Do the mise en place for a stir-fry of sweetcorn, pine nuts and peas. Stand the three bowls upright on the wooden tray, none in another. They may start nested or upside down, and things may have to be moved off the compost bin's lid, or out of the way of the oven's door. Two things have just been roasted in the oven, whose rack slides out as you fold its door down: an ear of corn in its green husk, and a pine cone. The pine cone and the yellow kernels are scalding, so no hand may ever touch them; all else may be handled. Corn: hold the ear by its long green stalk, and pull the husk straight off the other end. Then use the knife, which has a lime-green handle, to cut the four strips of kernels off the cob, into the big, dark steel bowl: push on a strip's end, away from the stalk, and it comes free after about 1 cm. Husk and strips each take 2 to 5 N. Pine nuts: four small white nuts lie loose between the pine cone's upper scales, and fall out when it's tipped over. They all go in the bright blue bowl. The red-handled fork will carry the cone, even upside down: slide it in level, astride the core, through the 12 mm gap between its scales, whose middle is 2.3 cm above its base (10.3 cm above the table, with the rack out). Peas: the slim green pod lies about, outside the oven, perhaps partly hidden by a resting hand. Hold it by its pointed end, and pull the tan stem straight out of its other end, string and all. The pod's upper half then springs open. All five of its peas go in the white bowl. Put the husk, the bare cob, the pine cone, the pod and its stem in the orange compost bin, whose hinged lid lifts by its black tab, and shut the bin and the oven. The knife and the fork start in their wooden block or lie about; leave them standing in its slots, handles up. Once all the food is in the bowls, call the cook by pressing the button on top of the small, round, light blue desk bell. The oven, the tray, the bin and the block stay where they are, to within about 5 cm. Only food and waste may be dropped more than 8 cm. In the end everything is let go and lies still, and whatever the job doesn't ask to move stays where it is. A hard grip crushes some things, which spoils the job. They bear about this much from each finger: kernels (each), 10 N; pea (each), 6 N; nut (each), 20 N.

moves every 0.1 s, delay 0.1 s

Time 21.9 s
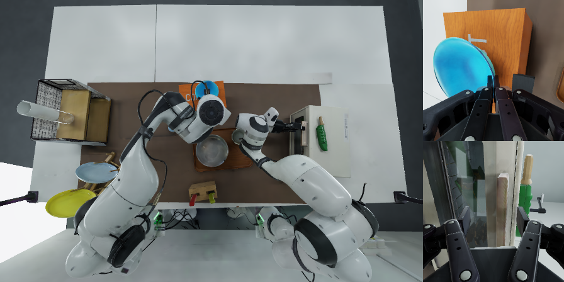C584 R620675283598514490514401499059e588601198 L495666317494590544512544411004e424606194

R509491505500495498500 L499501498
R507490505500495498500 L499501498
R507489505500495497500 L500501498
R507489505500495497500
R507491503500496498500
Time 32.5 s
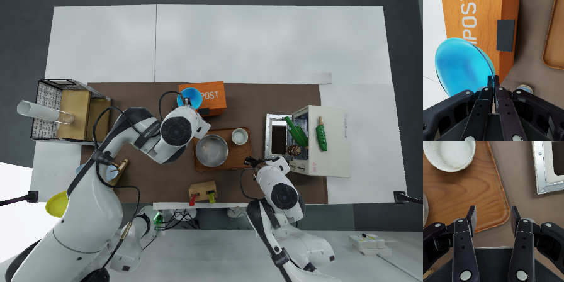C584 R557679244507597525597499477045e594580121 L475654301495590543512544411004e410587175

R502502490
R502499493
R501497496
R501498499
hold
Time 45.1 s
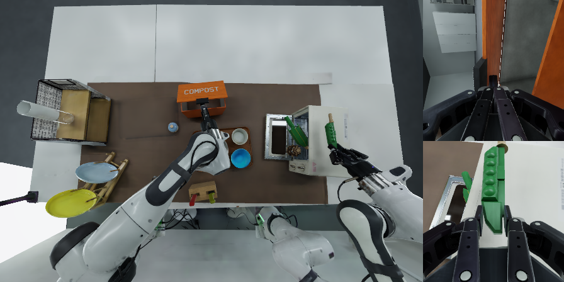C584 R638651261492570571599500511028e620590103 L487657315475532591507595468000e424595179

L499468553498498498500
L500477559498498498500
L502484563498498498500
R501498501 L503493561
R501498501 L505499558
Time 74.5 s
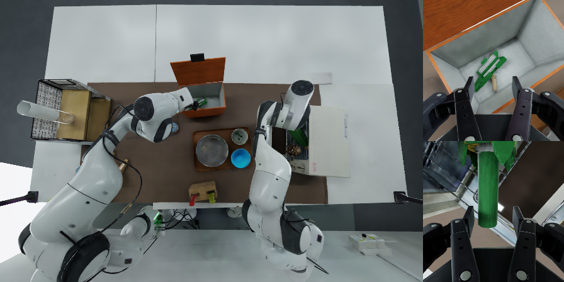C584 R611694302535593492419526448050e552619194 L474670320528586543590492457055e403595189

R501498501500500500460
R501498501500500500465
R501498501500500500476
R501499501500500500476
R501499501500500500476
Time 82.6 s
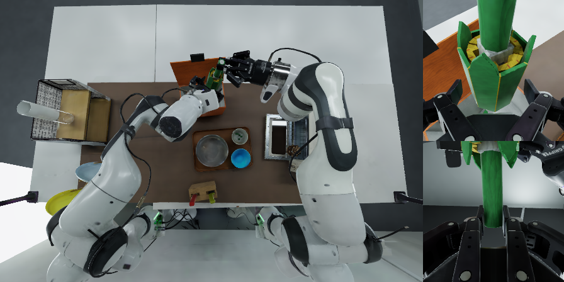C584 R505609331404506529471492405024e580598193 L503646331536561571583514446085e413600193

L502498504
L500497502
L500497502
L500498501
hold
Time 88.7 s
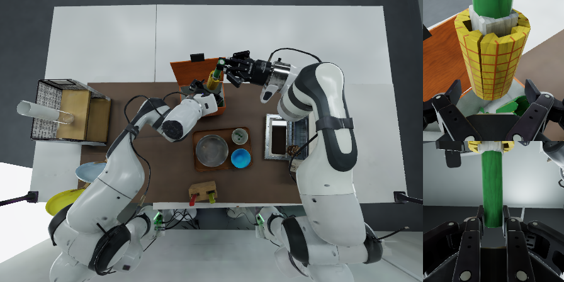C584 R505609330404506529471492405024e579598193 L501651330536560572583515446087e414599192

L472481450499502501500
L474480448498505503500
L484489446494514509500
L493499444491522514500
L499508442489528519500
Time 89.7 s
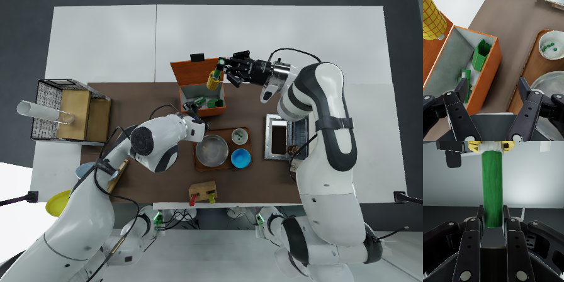C584 R505609330404506529471491405024e579598193 L493650292539584539543521412065e403584169

L510505424486545510491
L511503423486546507500
L512502425485547503500
L513502426484548500500
L514501428483548496500
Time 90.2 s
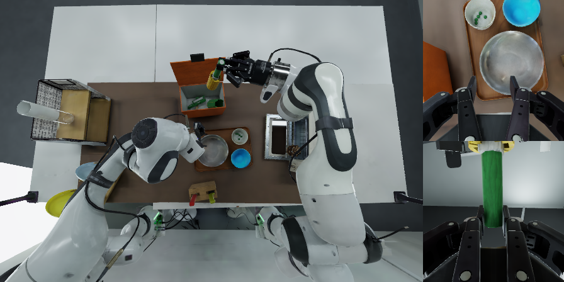C584 R505609330404506529471491405024e579598193 L493656260533594496482502402049e403582164

L515500430483548493500
L517500433481547489500
L519501434479546487500
L520502435478545483500
L521501435476545481500
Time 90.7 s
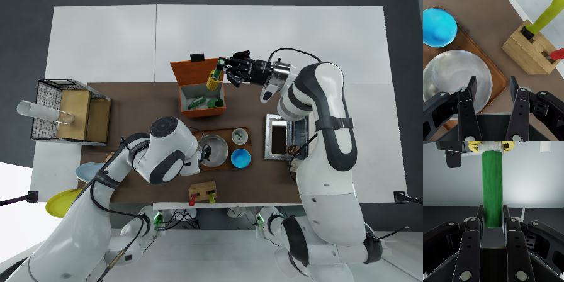C584 R505609331404506529471491405024e579598193 L493660231521588458432483429049e404583167

L521500436475543478500
L522499437474541477500
L522497448477533478500
L521495458480527480500
L519491476486517484500
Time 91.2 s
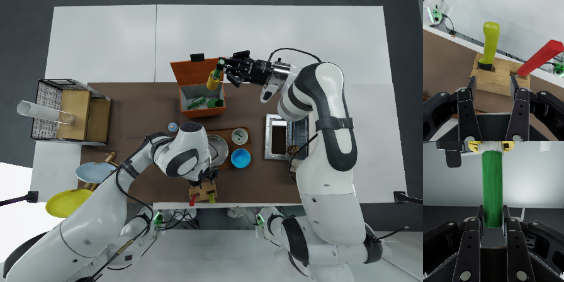C584 R505609331404506529471492405024e579598193 L494664210509571430406482470049e405587176

L517488489491510487500
L516485497494505490500
L515484500496503491500
L515485500496503491500
L515486500496502491500
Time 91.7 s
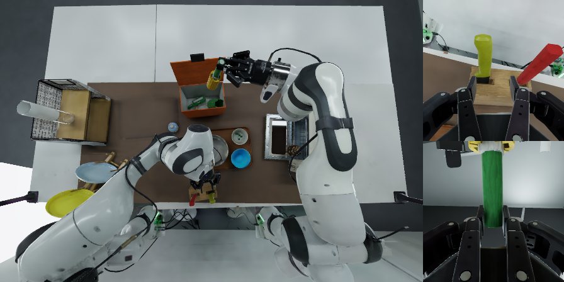C584 R505609331404506529471492405024e579598193 L495665205506566425403486480049e405589180

L512489501496502493500
L508493501497501496500
L505497501498501498500
L502499501
hold
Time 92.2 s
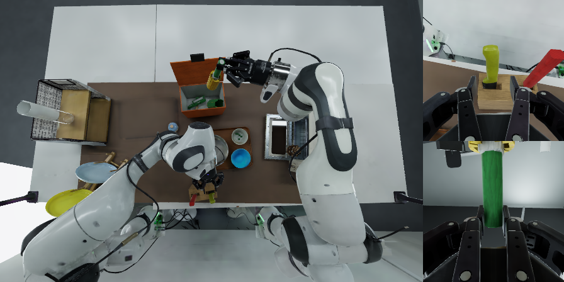C584 R505609331404506529471491405024e579598193 L499662205508563423402492483049e405590183

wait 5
L498501500
hold
hold
L498501500
L498501500
L498501500
L498501500
L498501500
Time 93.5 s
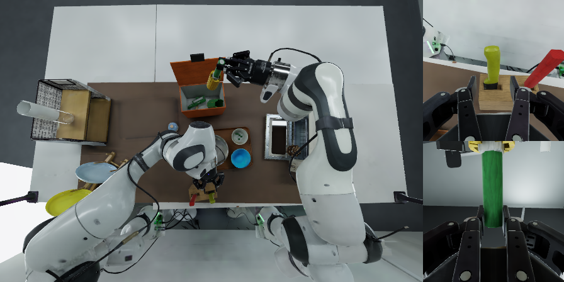C584 R505609331404506529471492405024e579598193 L499661205508562422402492483049e405591183

L498502500
L498502500
L498503500
L498503500
L498502500
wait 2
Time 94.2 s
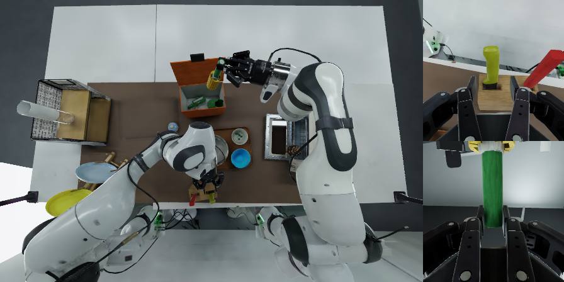C584 R505609331404506529471492405024e579598193 L499662205508562422402492483049e405591183

hold
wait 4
L502509491
L503517481
L504522474
L506523470
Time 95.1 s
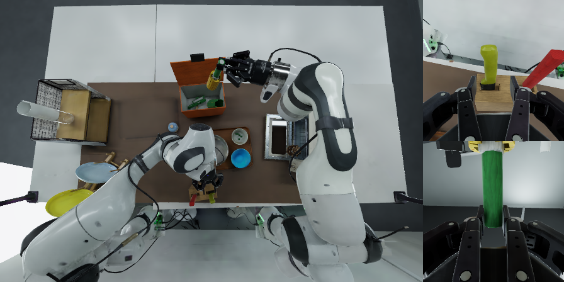C584 R505609331404506529471492405024e579598193 L498664203507563422402490483049e406590182

L507518473
L508513477500499496500
L509505484499499495500
L509501490499499495500
L509498493499499495500
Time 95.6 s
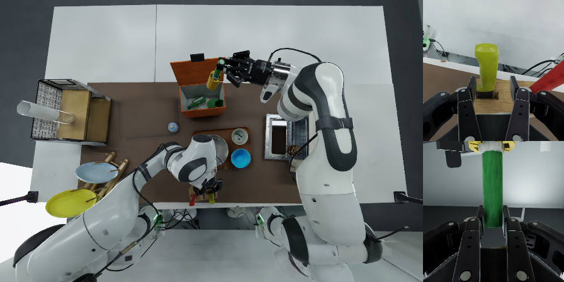C584 R505609331404506529471492405024e579598193 L497671196505564423402487483049e406588178

L510496495499499495500
L510496495498499495500
L510496495498499495500
L508497496499500496500
L505499497499500497500
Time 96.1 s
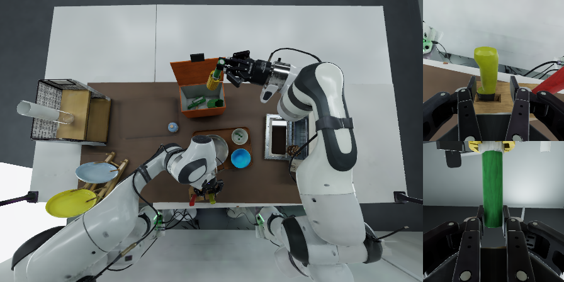C584 R505609331404506529471492405024e579598193 L499671195507563423402490482049e406587177

L503499498500500498460
L501499499500500499460
L500500500500500500460
L500500500500500500465
L500500501500500500470
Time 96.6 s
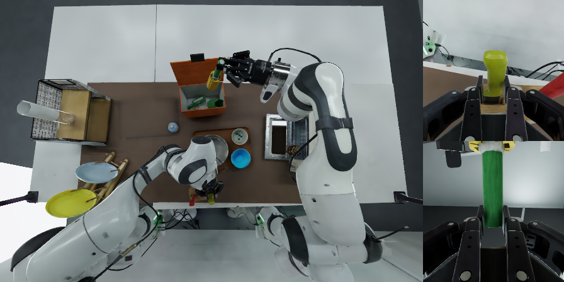C584 R505609331404506529471492405024e579598193 L500670195509563423402492483030e406587176

L500500501500500500470
L500500501500500500470
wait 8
L500487500
L500475500
L500463500
L499453499
L499448500
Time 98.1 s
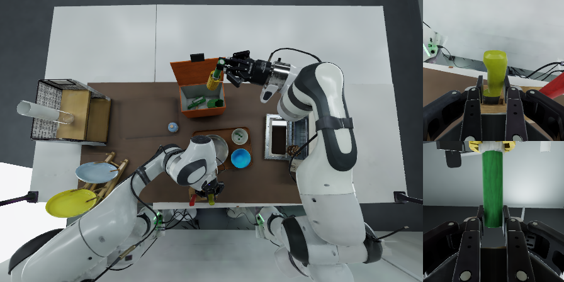C584 R505609331404506529471492405024e579598193 L500666195509563423402493483030e406586175

L500446501
L501445502499499503490
L502444503498499503490
L503443503498499503490
L502441503497499502490
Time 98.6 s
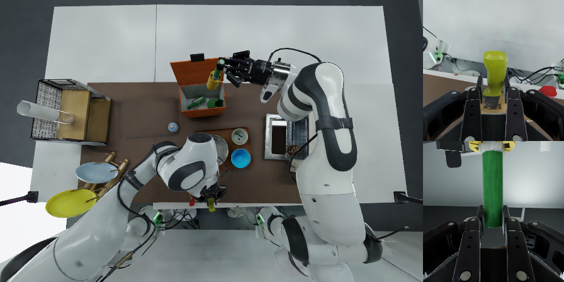C584 R505609331404506529471492405024e579598193 L501649195509564424402494483030e406585171

L501442505497497503490
L499443507497495504490
L496461517496487509490
L492478526495480512490
L488496539494470517490
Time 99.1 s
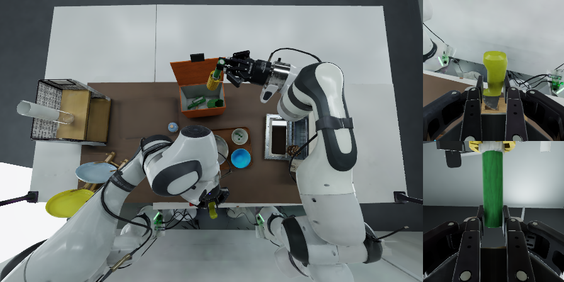C584 R505609331404506529471492405024e579598193 L501632198512565425403491476030e405585171

L485506548493463520490
L484513555492458522490
L484517557490456522490
L484519559488456522490
L484520560486456521490
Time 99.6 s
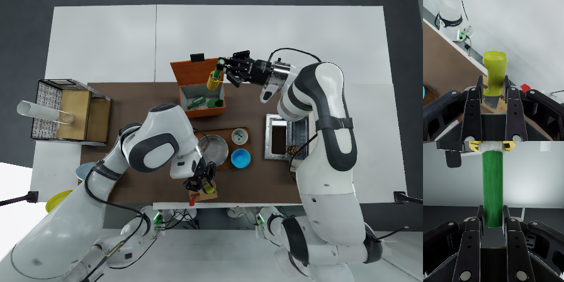C584 R505609331404506529471492405024e579598193 L496635218531563429428467439030e402585173

L484520562484456519490
L485521564482456517490
L485522566479456515490
L486523566477456513490
L487523566475456510490
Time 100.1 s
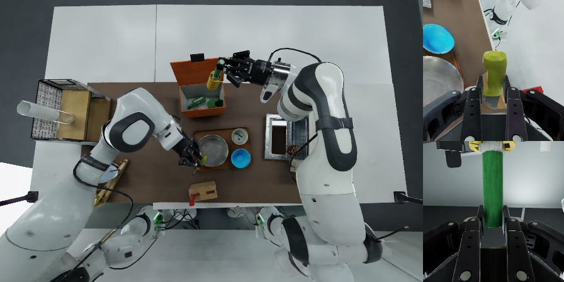C584 R505609331404506529471492405024e579598193 L489642242554561442479443420030e397586176

L488523566474457507490
R491487488 L489523564473457505490
R481475477501498500490 L489522563473457503490
R469460457501496499490 L489522563473457500490
R460450441502495499490 L488522562473458498490
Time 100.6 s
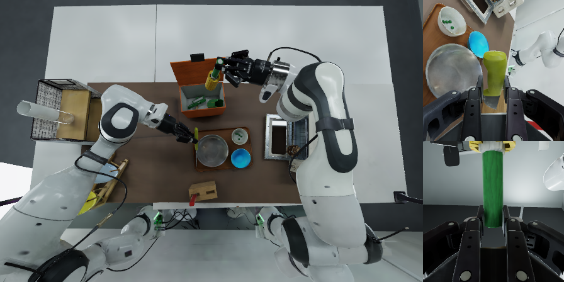C584 R502606328404505527473493404024e579597191 L483650268578551464524423441030e393588181

R463458423501495499490 L487523562473458496490
R469473409501495499490 L487523562474458494490
R483503400500495499490 L487523561475459492490
R495526395500495499490 L488523559476460491490
R509551397501496499490 L490519549479467491490
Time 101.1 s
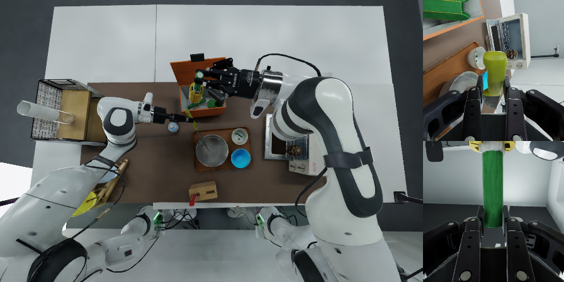C584 R488592304402505519481496402024e582588177 L476658292592539499538409484030e391589183

R518567401501497499490 L493516540482473491490
R526577407501497499490 L498510525488483494490
R531581413 L502506514492491496490
R534582423 L505503506494496498490
R536582430 L506501504495498498490
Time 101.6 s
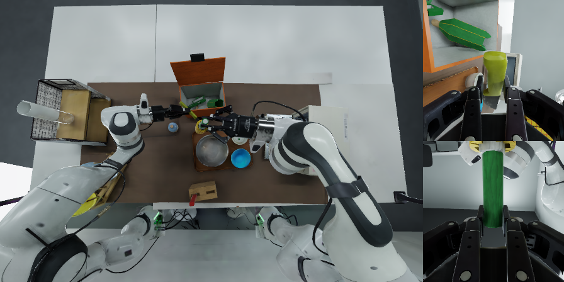C584 R493619275401507514486498401024e595579159 L472662303592533520533406507030e390590185

R536580437 L507501503496499498490
R537578443 L507501503496499498490
R530570455500500503490 L507501503497499499490
R524562466501500504490 L505501503
R514553477501501503490 L503500504
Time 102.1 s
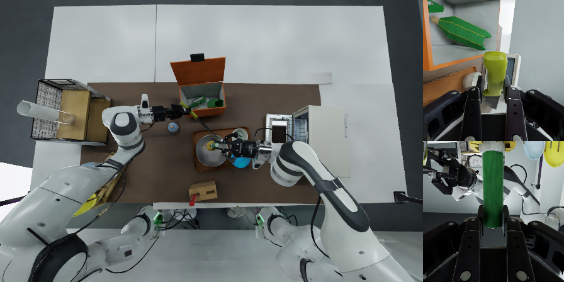C584 R503646260401508513487498401024e600578155 L473662303592533520531406511030e391590185

R508549486501501503490 L501499504
R503535492 L500499504
R502521494 L499499503
R502510496
R503501496
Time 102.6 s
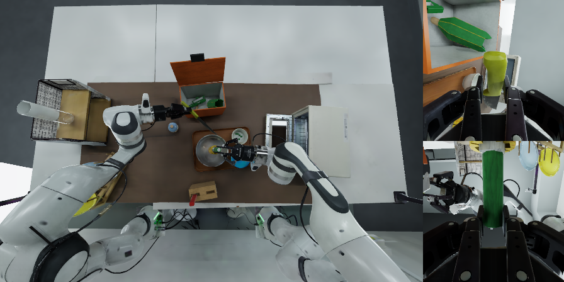C584 R505660256401507512487498401024e597579159 L474662304592533520531406511030e391591186

R503498496501502503490
R503498496501502503490
R503500495
R503501494
R502501494
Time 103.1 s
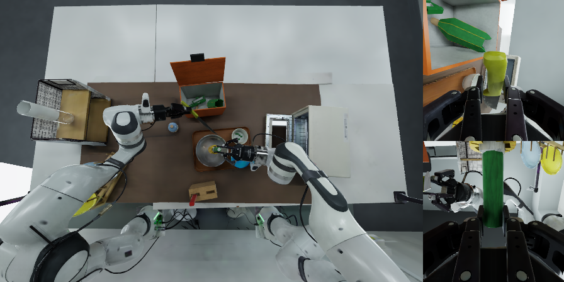C584 R506660256401505514486498401024e597579160 L474662305592533520531406511030e391591186

R501500495
R500498496
R499497497
R499496498
R499498499
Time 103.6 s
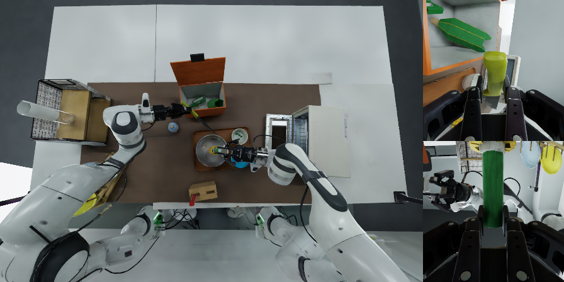C584 R506661255401505514486498401024e597579159 L474662305592533520531406511030e391591186

hold
hold
R499502501
R500502501
R500502501
R500502502
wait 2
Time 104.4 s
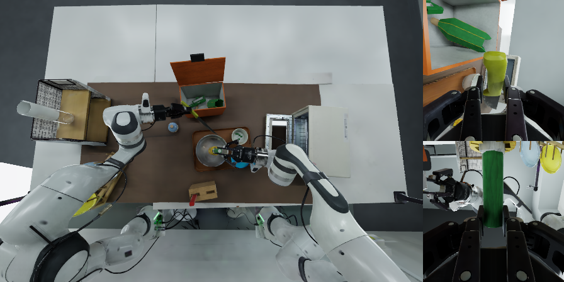C584 R506660255401504514486498401024e598579159 L474662305592533520531406511030e391591186

hold
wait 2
L511503486498501501490
L521505474496501503490
L533509459494502505490
L539510449493501507490
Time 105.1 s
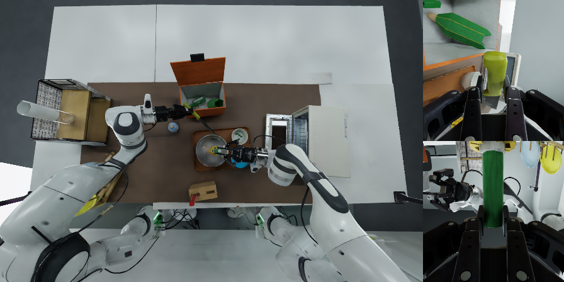C584 R506660255401505514486498401024e598579159 L477663302593533518531406512030e392590185

L540511445492500509490
L538511444492499510490
L529510451493498509490
L520509458494498507490
L505506468496498505490
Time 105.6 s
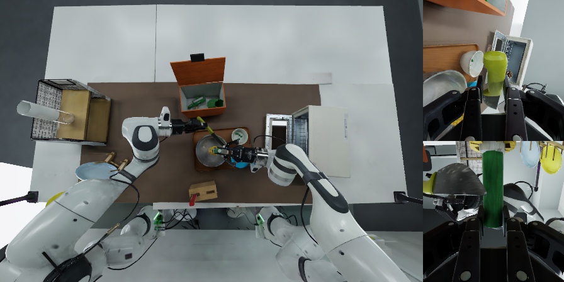C584 R506660255401505514486498401024e598579159 L494666283590542511539410519030e398587178

L495504475498497503490
L489502482499497502490
L487501485499497501490
L486499487499497501490
L485498488
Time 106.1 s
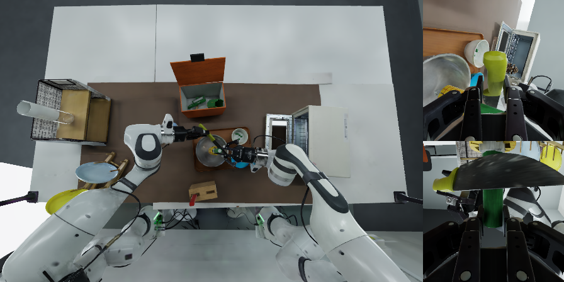C584 R506660255401505514486498401024e598579159 L495668276589545510542412521030e399584172

L488498490
L491498492
L493498493
R502501502 L494499494
R502501502 L494499494
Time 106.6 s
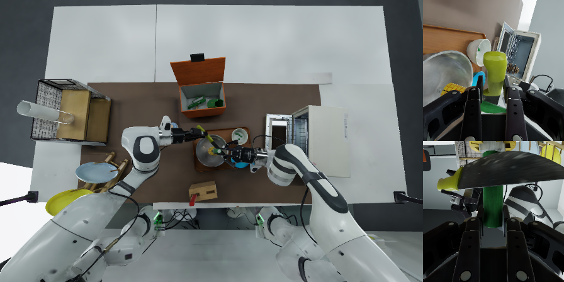C584 R505660254401505514486498401024e598579159 L493668274588546511543412521030e399583169

R502501502 L495499495
R502501502 L496498495
R502500502 L497499497
R502500502 L499499498
R502500501
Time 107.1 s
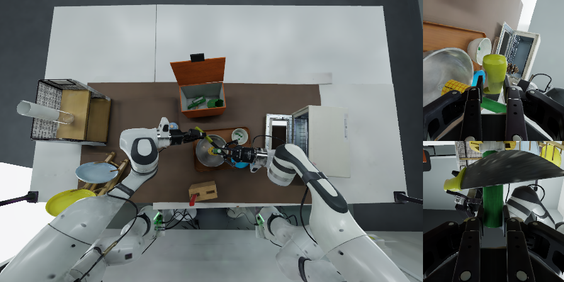C584 R505660255401505514486498401024e597579159 L491667273588545512542412523030e399582167

R502500501
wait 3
L501501501
L501501501
L501501501
L501501501
L504502506500502499490
L507503510499504499490
L507503510499504499490
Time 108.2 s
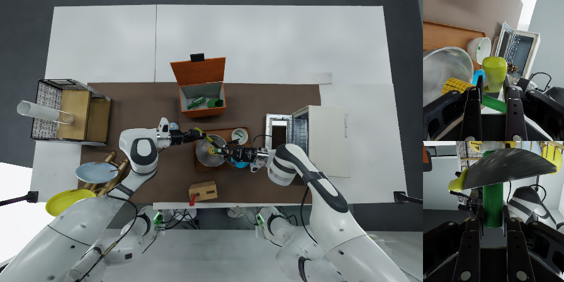C584 R506661255401505514485498401024e597579159 L491667272588545511542412523030e399582167

L506503510499503499490
R498499498 L504504510
R497499497 L502503509
R497499497 L502502508
R497500497 L502502508
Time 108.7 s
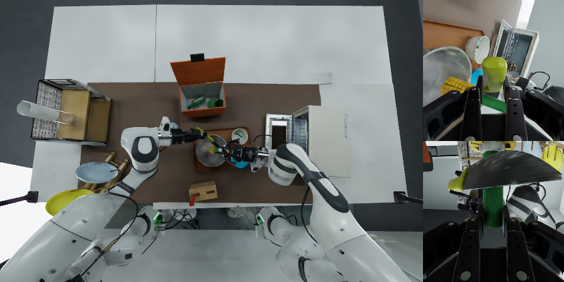C584 R507661256401505515485498401024e598579159 L493667273589544510541412523030e399583169

R497500497 L502502508
R497500497 L501502506
R498500498 L501502504
hold
hold
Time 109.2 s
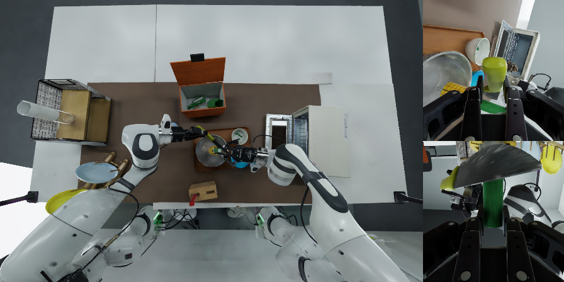C584 R506661255401505514486498401024e597579159 L493668275589544508541412522030e399584171

L499499498
L499499498
L499499498
L499499498
L499499498
L499499498
L499499498
L499499498
L499499498
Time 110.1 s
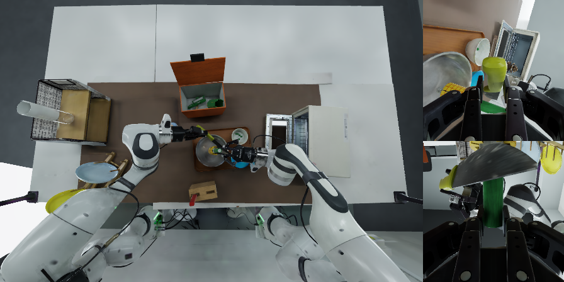C584 R506661255401505514486498401024e597579159 L493668276589544508541412522030e399584172

L499499498
L499500498
L499500498
L499501498
L499502498
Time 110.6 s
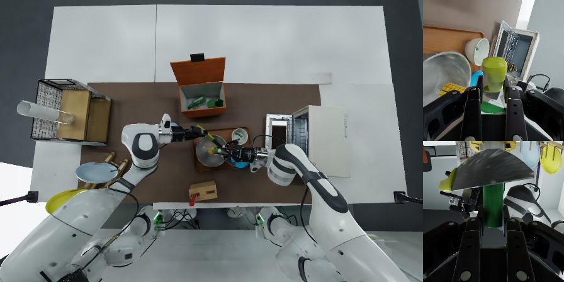C584 R506661255401505514486498401024e597579159 L493667275589544509542412522030e399584171

L500502498
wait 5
L499506501
L497513502
L496519502
L496523503
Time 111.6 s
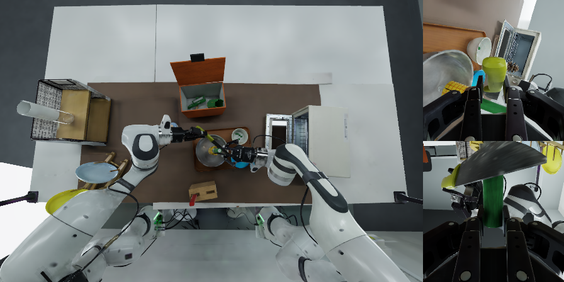C584 R506661255401505514486498401024e597579159 L492669274589545508542412523030e399584171

L498525504
L499527506
R501498500 L498531507
R501496501 L497533507
R502495501 L498528507
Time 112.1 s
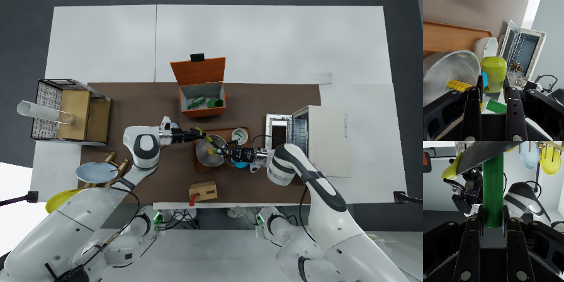C584 R506662255401506514486497401024e597579159 L491674274589545507543413524030e398584173

R502493502 L498524507
R502491502 L498521507
R502491502 L498520506503501500490
R502491502 L498520506503501500490
R502491502 L498520506503501500490
R502492502 L488515521503501500490
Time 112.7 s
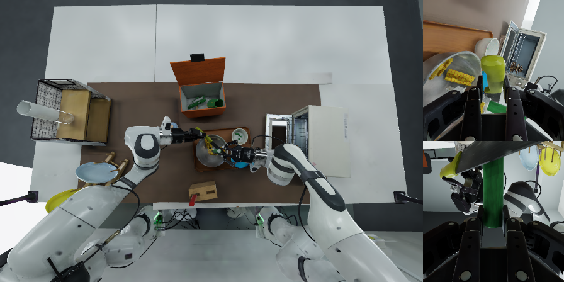C584 R505662255401506514486497401024e597579160 L491675274589545507542413525030e398585174

R502493501 L478511535
R501495500 L464503552
R501500498 L452497565
R501505498 L448488567
R500513496498499498490 L453474563500501496490
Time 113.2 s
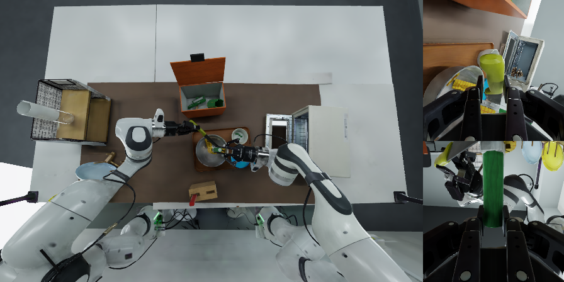C584 R506656256401503515485500401024e598579158 L480673285588547509544413522030e396586177

R498519495497499497490 L459471536506503490490
R497519495497499497490 L462473509512504485490
R497516497497499497490 L463479481518506481490
R496512499498499498490 L463480463522505477490
R496507501 L485486455518503481490
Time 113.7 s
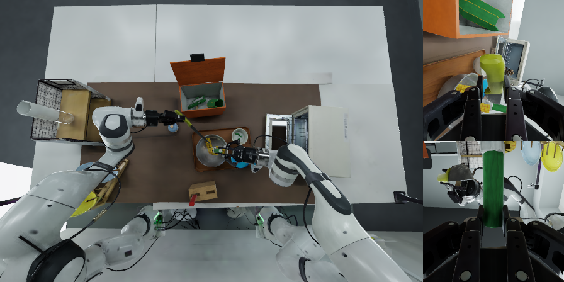C584 R507659255401504515485498401024e598579158 L464664292593535508534407512030e390588180

R497503501 L507492453514501487490
R499499503 L533497456509499492490
R499497503 L549500459506499495490
R500497503 L553503464505498497490
R500498503 L551507470504497498490
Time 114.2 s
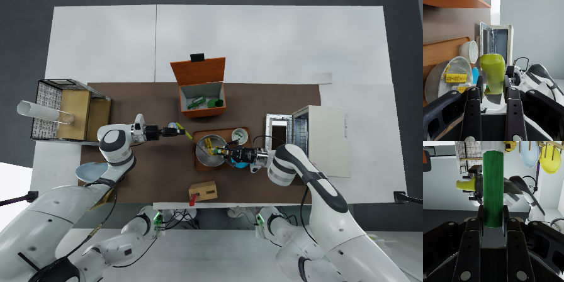C584 R506661254401505514486498401023e597579159 L469663275597522507522402500030e392583171

L545508477504496498490
L540508481504496498490
L525505490504497499490
L513501498503497499490
L505498504503497498490
